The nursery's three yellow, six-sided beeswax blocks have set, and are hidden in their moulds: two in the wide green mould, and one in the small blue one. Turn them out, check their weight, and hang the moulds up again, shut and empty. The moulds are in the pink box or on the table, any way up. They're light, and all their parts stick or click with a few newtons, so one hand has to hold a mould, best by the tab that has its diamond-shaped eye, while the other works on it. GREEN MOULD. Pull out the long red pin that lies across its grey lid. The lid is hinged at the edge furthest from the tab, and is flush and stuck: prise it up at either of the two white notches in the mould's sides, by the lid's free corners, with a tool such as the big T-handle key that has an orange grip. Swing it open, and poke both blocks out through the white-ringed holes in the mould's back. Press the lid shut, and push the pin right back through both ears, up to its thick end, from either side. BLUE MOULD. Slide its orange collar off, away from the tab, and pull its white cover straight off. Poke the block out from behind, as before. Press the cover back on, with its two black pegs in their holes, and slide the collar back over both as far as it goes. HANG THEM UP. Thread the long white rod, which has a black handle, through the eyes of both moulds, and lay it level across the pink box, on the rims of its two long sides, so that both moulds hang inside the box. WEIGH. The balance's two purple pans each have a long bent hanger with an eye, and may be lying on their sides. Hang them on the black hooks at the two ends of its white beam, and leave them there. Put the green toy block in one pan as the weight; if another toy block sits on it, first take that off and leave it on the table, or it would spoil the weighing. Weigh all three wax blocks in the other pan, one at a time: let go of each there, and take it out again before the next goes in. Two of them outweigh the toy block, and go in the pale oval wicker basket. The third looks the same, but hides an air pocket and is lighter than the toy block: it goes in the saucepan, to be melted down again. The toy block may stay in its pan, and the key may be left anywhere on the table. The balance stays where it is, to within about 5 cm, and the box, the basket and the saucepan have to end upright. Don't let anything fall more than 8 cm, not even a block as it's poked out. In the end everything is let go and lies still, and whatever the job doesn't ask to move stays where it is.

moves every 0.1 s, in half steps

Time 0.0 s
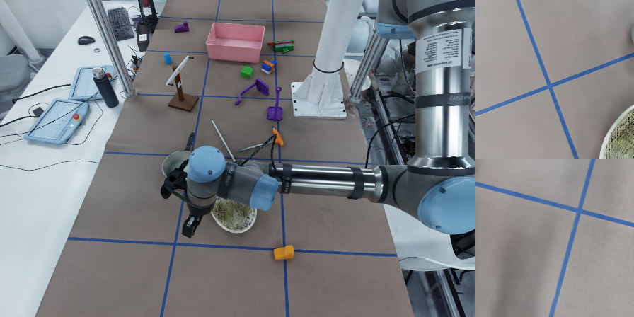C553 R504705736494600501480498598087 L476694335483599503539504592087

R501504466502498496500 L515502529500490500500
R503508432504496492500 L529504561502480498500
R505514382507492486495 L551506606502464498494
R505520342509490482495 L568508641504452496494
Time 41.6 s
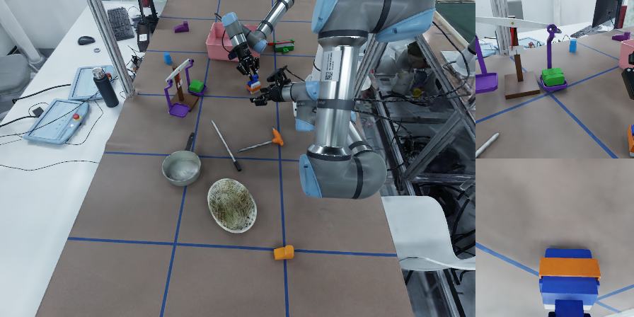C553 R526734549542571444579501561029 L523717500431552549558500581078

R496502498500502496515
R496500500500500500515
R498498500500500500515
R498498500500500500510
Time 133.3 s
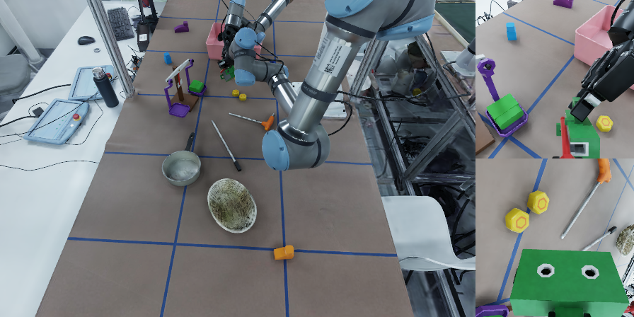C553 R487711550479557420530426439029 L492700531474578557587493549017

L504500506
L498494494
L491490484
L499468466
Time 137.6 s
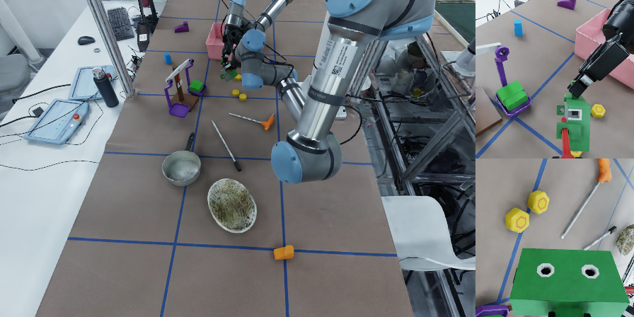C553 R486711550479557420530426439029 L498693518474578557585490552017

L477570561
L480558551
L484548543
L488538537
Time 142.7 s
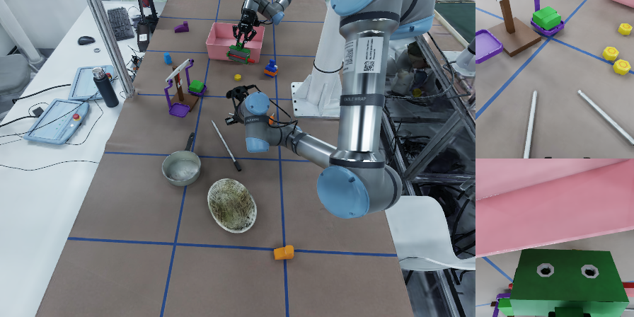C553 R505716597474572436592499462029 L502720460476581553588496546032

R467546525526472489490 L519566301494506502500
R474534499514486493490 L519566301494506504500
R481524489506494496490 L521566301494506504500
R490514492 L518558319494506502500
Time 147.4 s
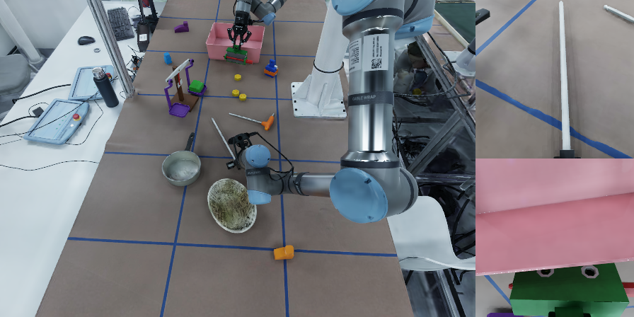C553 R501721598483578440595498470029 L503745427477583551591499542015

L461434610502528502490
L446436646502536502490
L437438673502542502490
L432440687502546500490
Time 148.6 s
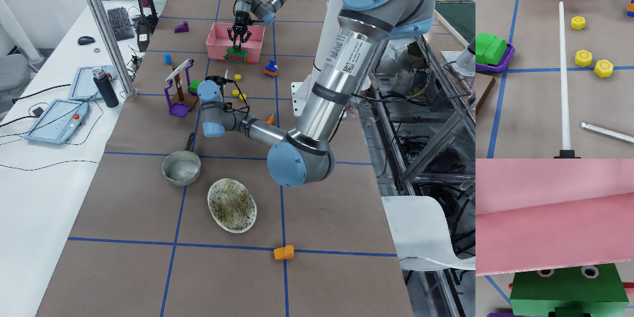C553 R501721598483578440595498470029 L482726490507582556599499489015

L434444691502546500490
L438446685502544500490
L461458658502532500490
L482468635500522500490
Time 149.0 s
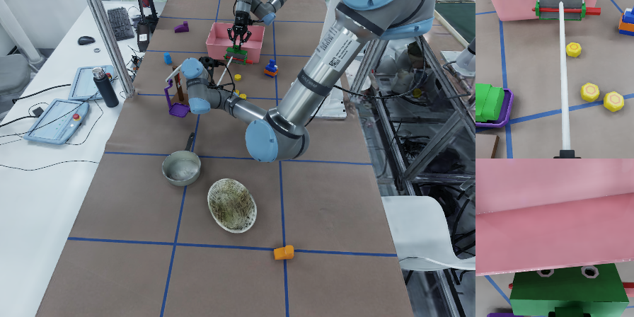C553 R501721598483578440595498470029 L475720512517582555596499472015

L494480592500512502490
L501488560500506500490
L503494534
L501496516
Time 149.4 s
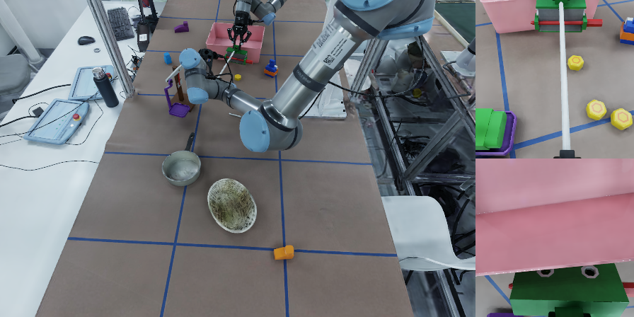C553 R501721598483578440595498470029 L474719520519582554595499468015

L500498508
L500498504
hold
hold
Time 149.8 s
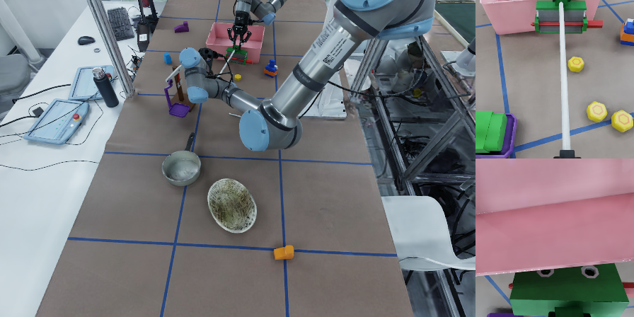C553 R501721598483578440595498470029 L475718521519582554595499468015

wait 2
L504500506
L507500514
L509500522
L511498528498500502490
L509498522
L507498516
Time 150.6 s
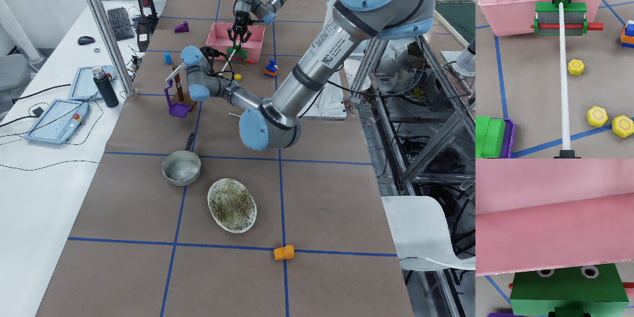C553 R501721598483578440595498470029 L476718524519582554595499468015

L507500518
L507500522
L509500526
L509500530
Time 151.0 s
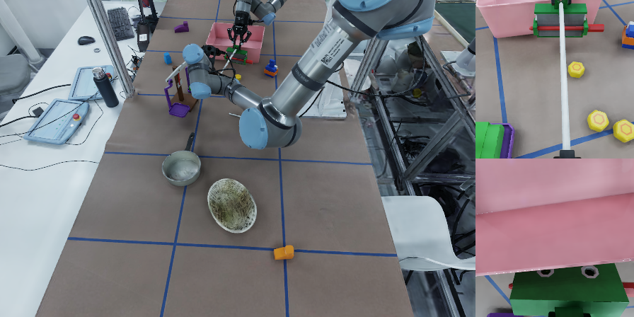C553 R501721598483578440595498470029 L477718527518583553595500468015

L511498532
L511498534
L516500547
L521500561
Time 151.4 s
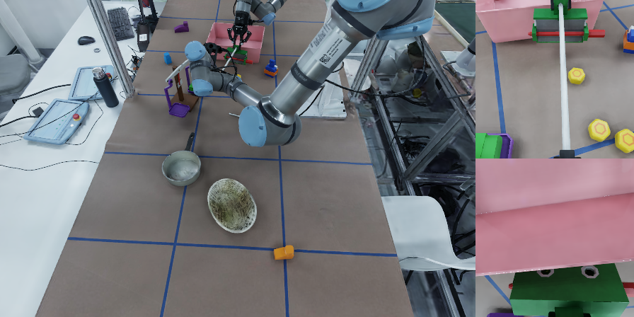C553 R501721598483578440595498470029 L478718530518583553595500468015

L528502583
L532502599
L537502612
L539500618
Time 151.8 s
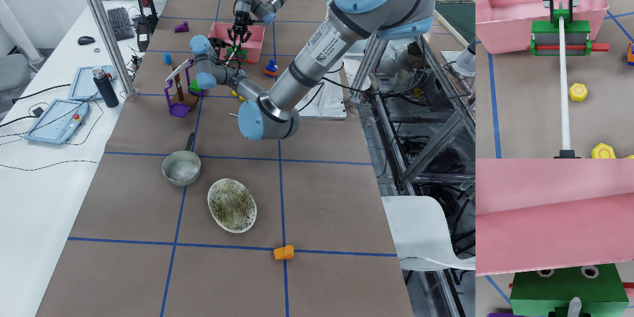C553 R501721598483578440595498470029 L482718543518583553595500468015

L541500622
L541500624
L542502626
L542502626
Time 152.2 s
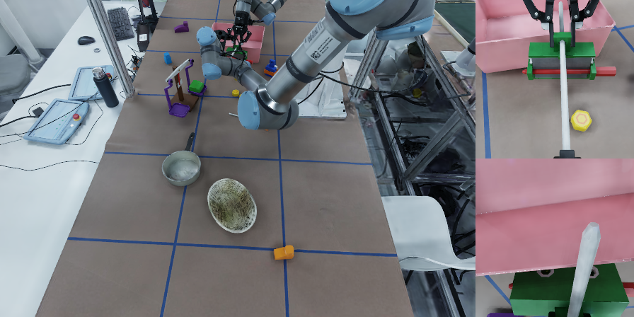C553 R501721598483578440595498470029 L487718558518583553595500468015

L541502622
L539500618
R500514500 L530514587
R500528500 L519528559
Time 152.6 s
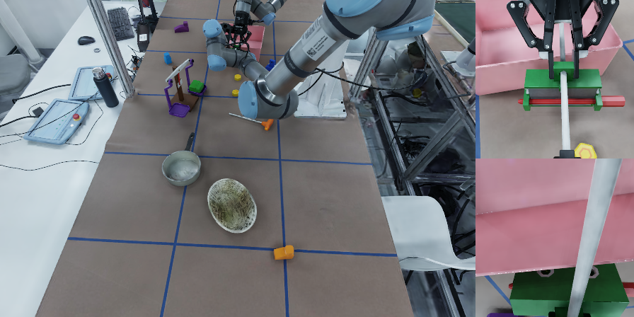C553 R501722598483578440595498470029 L492719571518583553595500468015

R500536500 L509536532
R502542498 L505540516
R502532498 L502532506
R502522498 L500522502
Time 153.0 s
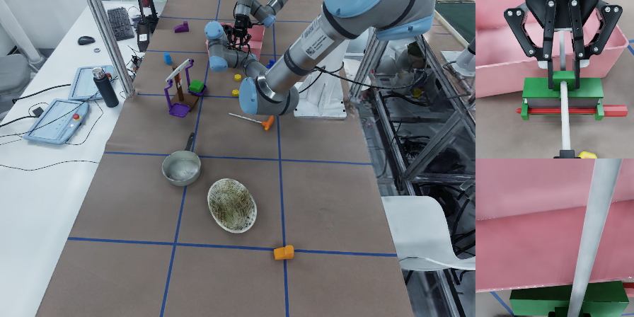C553 R501726598483578440595498470029 L493723574518583553595500468015

R502514498 L500512500
R500508500 L498506500
R500504500
hold
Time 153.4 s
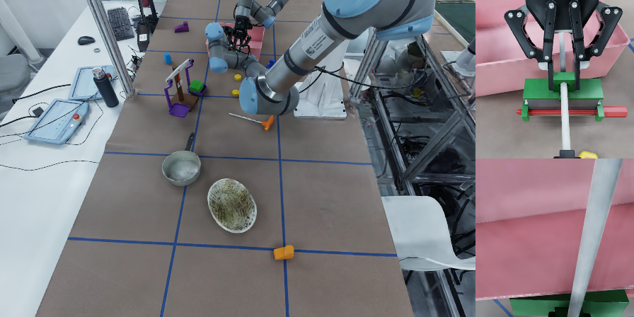C553 R501727598483578440595498470029 L493724574518583553595500468015

hold
hold
hold
hold
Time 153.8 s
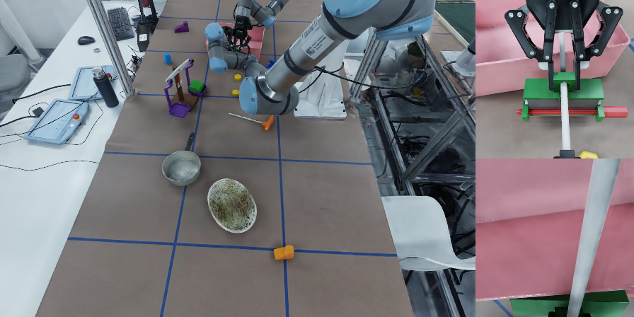C553 R501727598483578440595498470029 L493724575518583553595500468015

hold
R500498500500500500515
R500498500500500500515
R500498500500500502515
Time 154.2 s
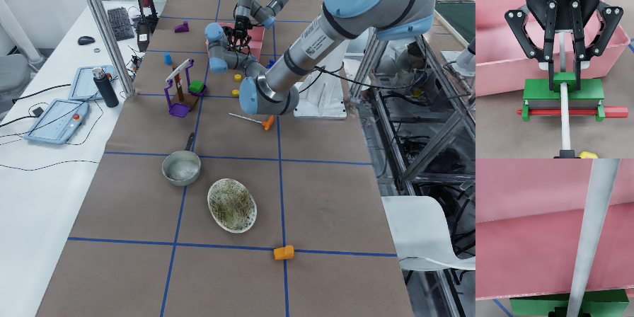C553 R501727598483578440595498470031 L493724575518583553595500468015

R500498500500500502515
R500500502500500502510
hold
hold
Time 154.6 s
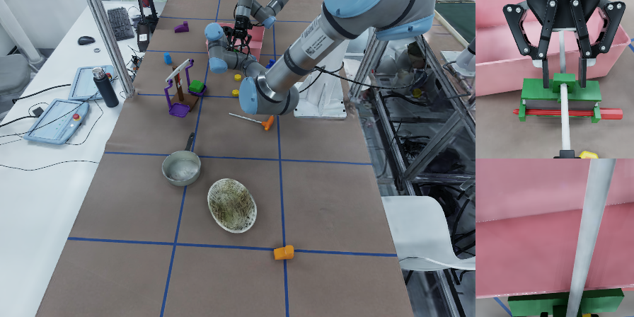C553 R501727598482578440595499470044 L493724574518583553595500468015

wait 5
R505478518
R509456534
R528444539493524482500
R542438538485548469500
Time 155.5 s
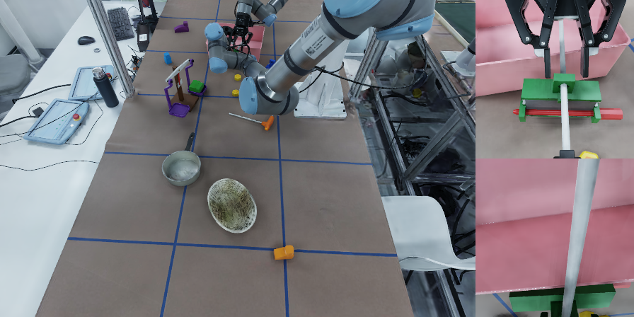C553 R503724601482578440595496468044 L493724574518583553595500468015

R559452521476580447500
R572466505467604431500
R582480490462620420500
R587490482460630414500
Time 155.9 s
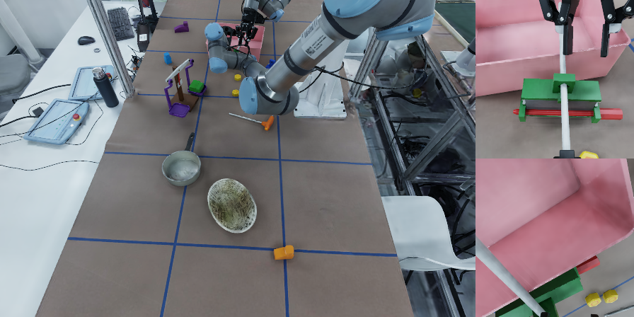C553 R511719603478576438571469437044 L493724574518583553595500468015

R591494478458636410500
R591496476458638408500
R589496476458636410500
R587498478458634412500
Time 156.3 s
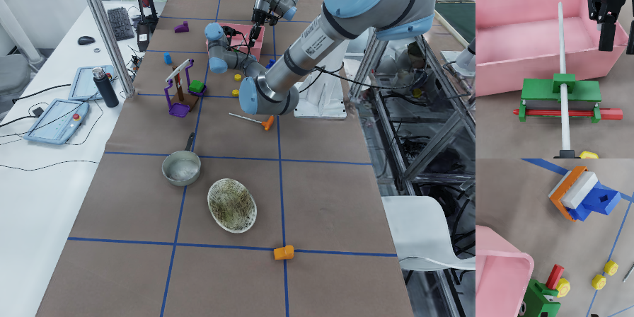C553 R522719600472575440512440421044 L493724574518583553595500468015

R585498478460632414500
R583498478460628418500
R585498478460630416500
R587498478460632414500
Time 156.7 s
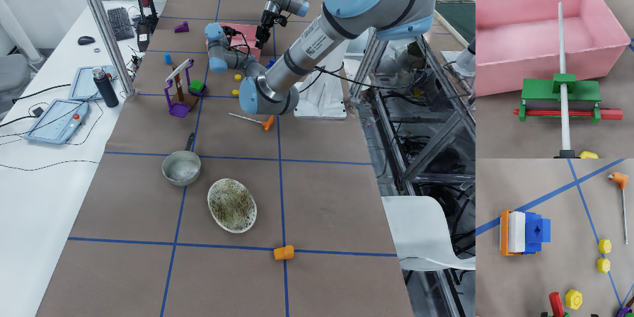C553 R532719597467576444449436442044 L493724574518583553595500468015

R589500478458636412500
R591500478458638410500
R593500478458640408500
R595500478458644408500
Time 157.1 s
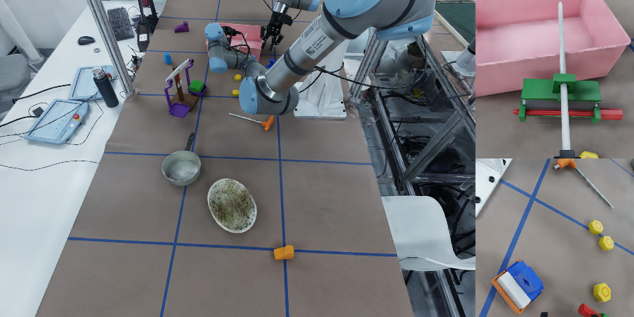C553 R543719594466580450410457492044 L493724574518583553595500468015

R591500478458636412500
R587500478460630416500
R565498483471600435500
R546498488480568455500
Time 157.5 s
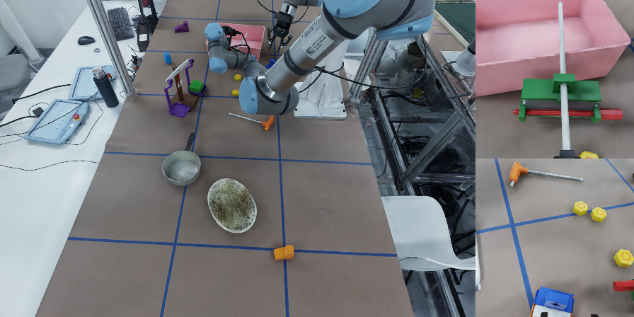C553 R552720592469583454409488539044 L493724574518583553595500468015

R526498495489540474500
R512498497495520488500
R504498500498510494500
hold
